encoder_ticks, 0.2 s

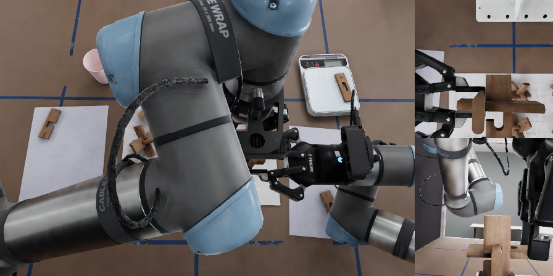R joints 28 -70 80 38 108 18, 332 -111 262, 1 100 1, 100 -1 4, 28. L joints -29 -160 -94 -59 -112 111, 375 -85 299, -5 0 -100, 0 100 0, 28. Camera 182 -25 809, 34 -1 -94, 0 -100 1
2371,1249,2959,2483,3281,2254,28,1720,230,979,1375,779,3307,28

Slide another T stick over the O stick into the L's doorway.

2371,1258,2955,2478,3282,2253,0,1720,230,979,1375,779,3307,0
